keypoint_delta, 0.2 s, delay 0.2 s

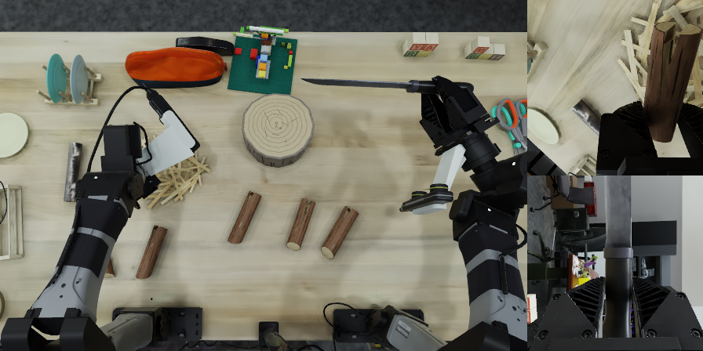R 288 596 266, -50 1 87, 1 -100 2, 29. L -294 809 173, -27 91 33, 56 42 -71, 36. Camera 870, 0 98 19, 100 0 0

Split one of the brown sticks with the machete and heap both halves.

R500500500500472501500529499 L501522500480487521520518470
